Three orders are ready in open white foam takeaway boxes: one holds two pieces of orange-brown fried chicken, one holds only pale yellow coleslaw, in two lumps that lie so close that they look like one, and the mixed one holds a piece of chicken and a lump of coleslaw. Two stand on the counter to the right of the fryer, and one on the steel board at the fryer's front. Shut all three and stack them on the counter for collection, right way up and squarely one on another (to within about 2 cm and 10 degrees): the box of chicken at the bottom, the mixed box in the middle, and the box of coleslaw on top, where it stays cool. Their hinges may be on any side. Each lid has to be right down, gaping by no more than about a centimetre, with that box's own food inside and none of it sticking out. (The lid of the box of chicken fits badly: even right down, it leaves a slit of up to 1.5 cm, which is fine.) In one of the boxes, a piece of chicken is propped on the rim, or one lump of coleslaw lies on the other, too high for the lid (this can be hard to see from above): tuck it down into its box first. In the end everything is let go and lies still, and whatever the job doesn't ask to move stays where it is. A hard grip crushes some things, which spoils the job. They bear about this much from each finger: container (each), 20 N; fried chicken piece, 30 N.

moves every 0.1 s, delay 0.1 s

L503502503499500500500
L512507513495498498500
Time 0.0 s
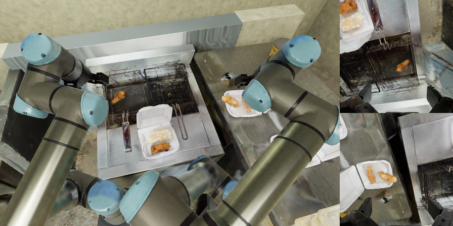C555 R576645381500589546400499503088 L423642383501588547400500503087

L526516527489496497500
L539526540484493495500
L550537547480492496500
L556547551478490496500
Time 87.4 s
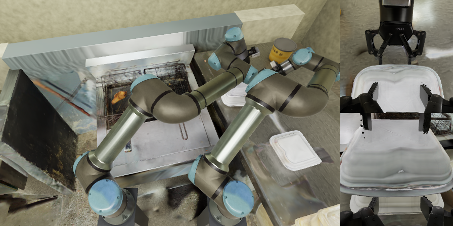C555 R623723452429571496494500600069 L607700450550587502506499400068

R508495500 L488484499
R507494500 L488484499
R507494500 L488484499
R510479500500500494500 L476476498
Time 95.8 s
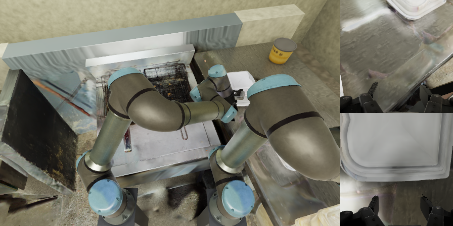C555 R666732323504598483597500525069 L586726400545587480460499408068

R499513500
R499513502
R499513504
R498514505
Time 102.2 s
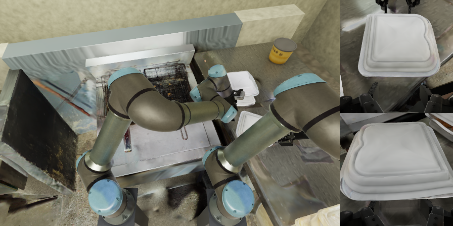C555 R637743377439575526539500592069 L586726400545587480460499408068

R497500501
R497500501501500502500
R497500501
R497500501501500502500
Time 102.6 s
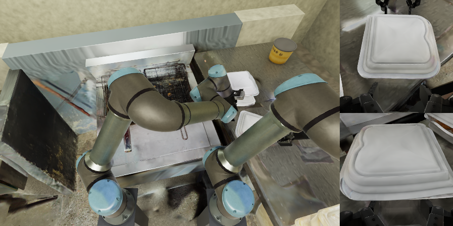C555 R636743378438573527540500592069 L586726400545587480460499408068

R497500501
R497500501501501502500
R497500501
R497500501501501502500
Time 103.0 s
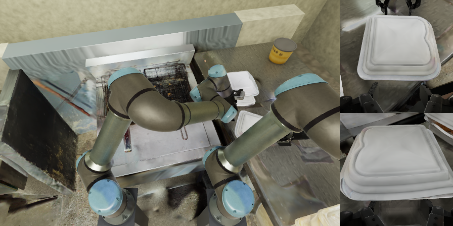C555 R635743378436572528540500592069 L586726400545587480460499408068

R497501501
R498500501
hold
hold
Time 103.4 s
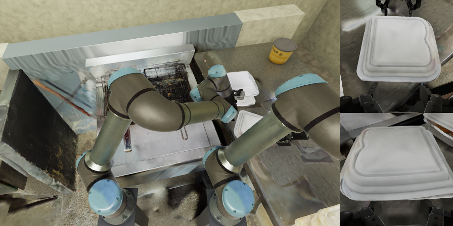C555 R634743378435571528540500591069 L586726400545587480460499408068

hold
R500500501 L501506501500500498500
R500500502 L502512501499500497500
R500500503 L502517501498500496500
R500500504 L502517501498500497500
R500501504 L502517501499500497500
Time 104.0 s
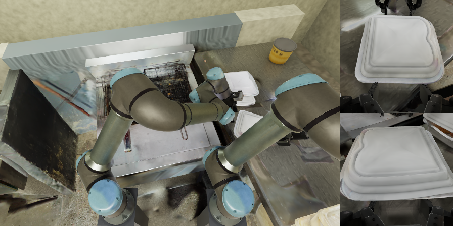C555 R634743379435571528540500591069 L587730400548585478460500408068

R500501504500499500500 L502517501499500497500
R501501503 L501517501498500497500
R500500502 L501513501498499497500
R500501501 L502512500498499497500
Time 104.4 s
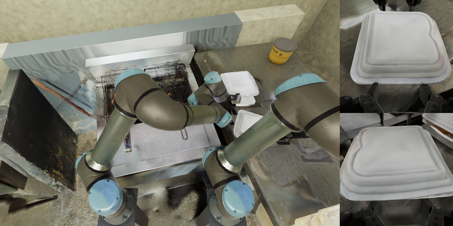C555 R634743380435571528540500592069 L588735400552582477460500408068

L504513499498499496500
L505516498498500495500
R500501500 L505516498498500495500
R499501500 L505515498497500495500
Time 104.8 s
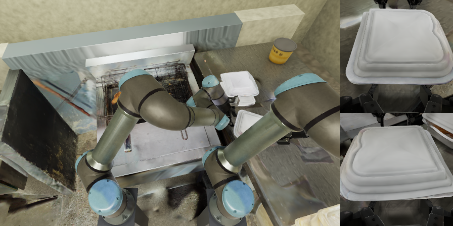C555 R634743380435571528540500592069 L590740399556579476460500408068

R499502501 L508511496498500497500
R498502501 L511507495
L510502496
L508501498
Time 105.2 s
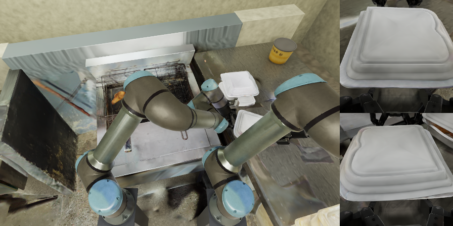C555 R634744381435571528540500592069 L593744398559577474460500408068

L506500498
L506499498
L503499499
R500496500 L501495501
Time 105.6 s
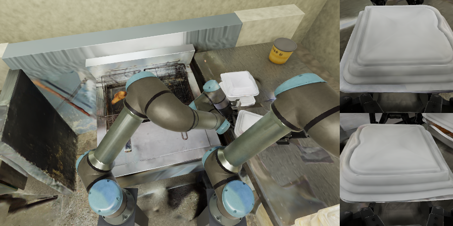C555 R634744381435571528540500592069 L595744397559577474460500408068

R500492500 L501491501
R500481500 L501481501
R501472500 L501471501
R502459500 L501458501
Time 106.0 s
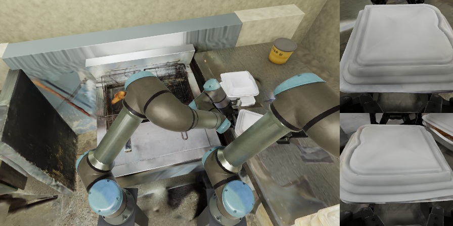C555 R633740381435571528540501592069 L595741397559577474460499408068

R502451500 L501449501
R502464500 L501462501
R501483500 L501481501
R501498500 L501498501
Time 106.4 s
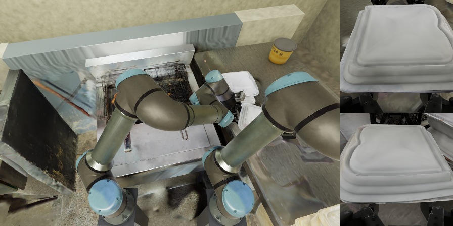C555 R633727381435571528540501592069 L595728397559577474460499408068

L501498501
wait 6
R500481501 L500481501
R500463501 L499463501
R500448503 L499447502
R500449504 L499447503
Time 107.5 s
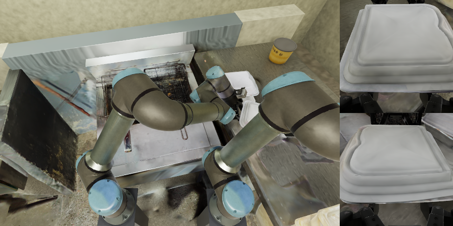C555 R634719381435571528540500592069 L595719397559577474460500408068

R500449506500499500500 L499447504500499500500
R499449507 L499448505
R497455525500495500500 L495454519500495500500
R495461542501492500500 L491460532500492500500
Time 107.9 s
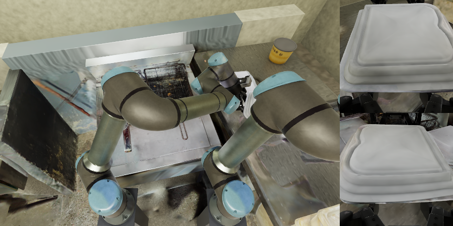C555 R633700383435571527539500592069 L594701399559577475461499408068

R494467556500489500500 L488465542500489500500
R494469555500490501500 L488465541500490500500
R494469556499490501500 L489465542500490500500
R494469556500490501500 L489465541500490500500
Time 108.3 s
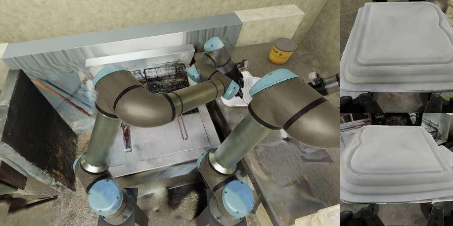C555 R631687401432571519527500596069 L590688413561577482473499404068

R495484542500493501500 L492480531500492500500
R496499527500496501500 L495496519500495500500
R497510515499498501500 L497509511
R498509516500497500500 L497508512500497500500
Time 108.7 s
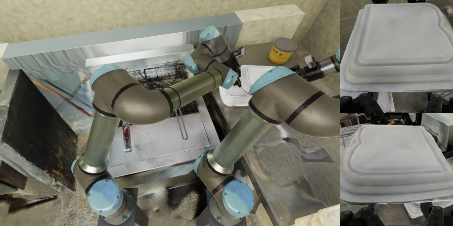C555 R629681415431571514519500598069 L587681423563577488481500402068

R499509516500497500500 L497509512
R499510516500497500500 L497508512500497500500
R498510516499497501500 L497509511500497500500
R498509513 L498506510
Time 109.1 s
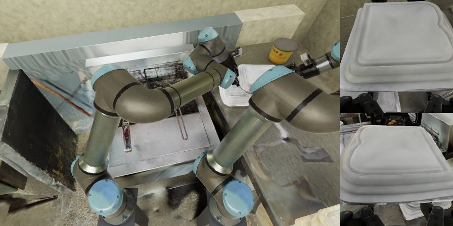C555 R628683420431571511516499599069 L586684427563577490484500401068

R498508513499498501500 L498507510500497500500
R498509514500498500500 L497509510
R498509516500497500500 L497508512500497500500
R498510516500497500500 L497508512500497500500
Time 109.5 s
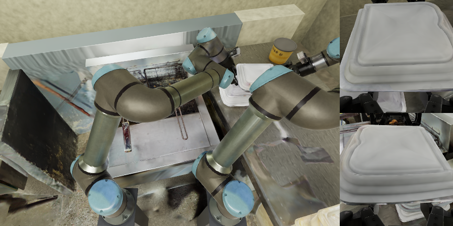C555 R627685425430571509513500599069 L585686430564577492487500401068

R498509516500497501500 L498508512500497500500
R498510516500497501500 L497509511499497501500
R498510516499497501500 L497509512
R498509513 L497507510500497500500
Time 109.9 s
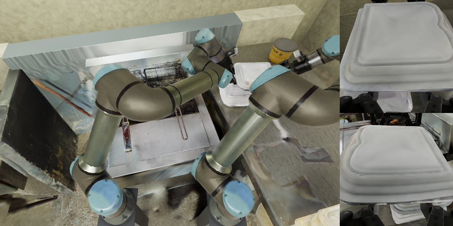C555 R626687430430571507509499600069 L584688434564577494491500400068

R498509513499498500500 L498508510
R497509513500497500500 L498507509500497500500
R497510516500497500500 L497508511
R497510516500497501500 L497508512499497500500
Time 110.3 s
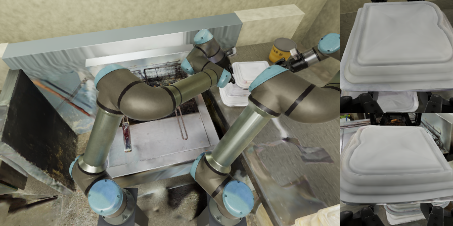C555 R625689435430571505506500600069 L583690438564577496494500400068

R498510516499497501500 L497509512500497500500
R498510516500497501500 L497508511500496500500
R498511515499497500500 L497508511500497500500
R498510513 L497508510
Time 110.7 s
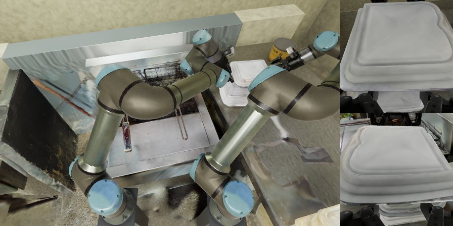C555 R624692441429571502502500600069 L582692441564577499498500400068

R498510513499498500500 L498509510500498500500
R497511513500498501500 L498508510
R497512515 L498510511500497500500
R497512515500498501500 L497511511
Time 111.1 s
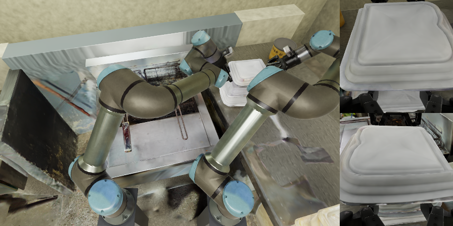C555 R624694445430571500500500600069 L581695445564577500500500400068

R497512514499498500500 L498511511500498500500
R497512515499497500500 L498511512500498500500
R497513514 L498510512
R498510511 L498507509499498500500
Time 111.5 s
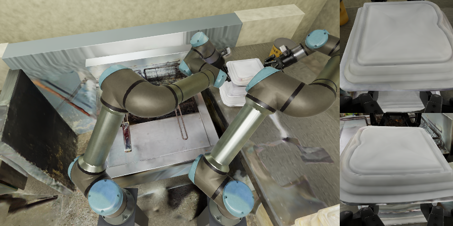C555 R623697450430571498497500600069 L580698449564576502503500400068

R498513506 L498510506
R499516505 L499514503
R499520504 L499518504
R502515503 L496513502
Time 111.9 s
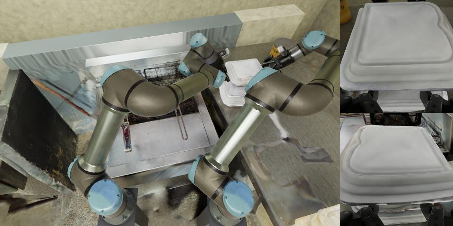C555 R622701453430571498497500600069 L580701451565576502504500400068

R506509501 L492508501
R512505501 L487503499
R515504500 L485500500
R512504500 L489500499
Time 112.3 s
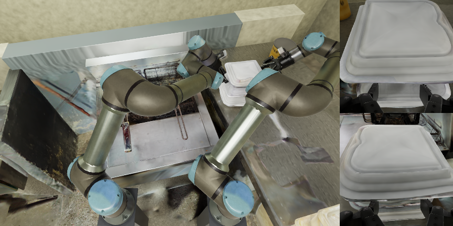C555 R625702453430571498497500600069 L577704451564577502504499400068

R511495499 L488491500500500503500
R512486500 L487482499500500506500
R514471500500499494500 L485465500501500513500
R511463500500499487500 L487455501501500516500
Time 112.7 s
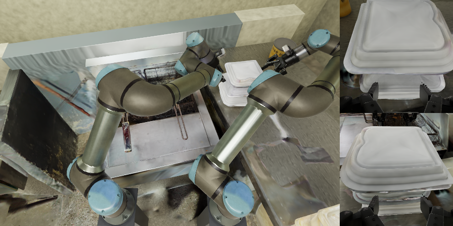C555 R629698454430572498497500600069 L573700451560580502504499400068

R507455500499500482500 L488447500501501517500
R505449501500500482500 L487446500500500515500
R503467501500500489500 L492465499500500509500
R501486500500500496500 L497484499500500504500
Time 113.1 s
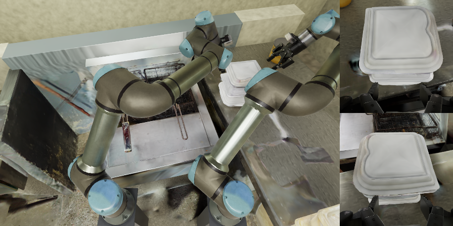C555 R632683454445584498496500600069 L568683451544590502504500400068

hold
hold
R501502500
R501502500
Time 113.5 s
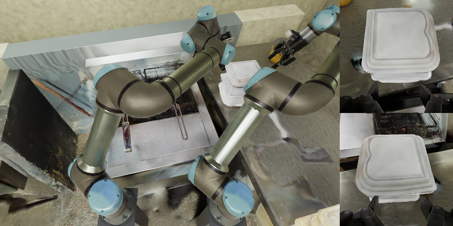C555 R632681454447585498496500600069 L568681451542591502504500400068

R500502500
R500503500
R500502500
hold
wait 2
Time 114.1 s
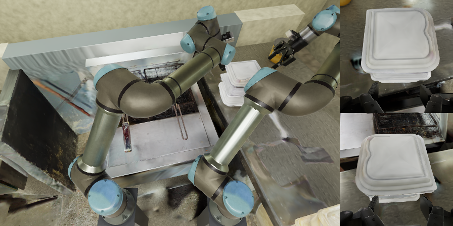C555 R632681454447585498496500600069 L568681451542591501504500400068

hold
hold
hold
hold
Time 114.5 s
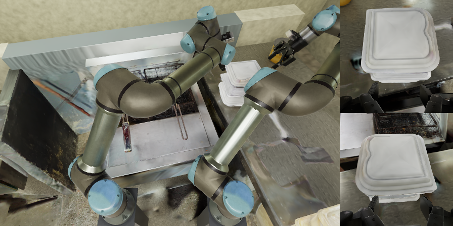C555 R632681454447585498496500600069 L568681451542591501504500400068

hold
hold
hold
hold
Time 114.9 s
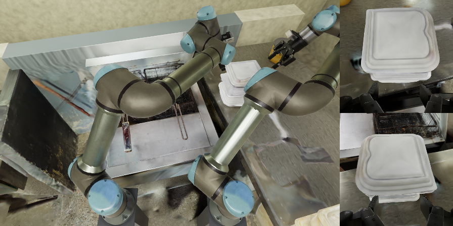C555 R632681454447585498496500600069 L568681451542591501504500400068

hold
hold
hold
hold
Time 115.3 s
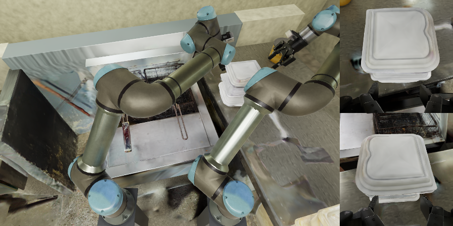C555 R632681454447585498496500600069 L568681451542591501504500400068

done
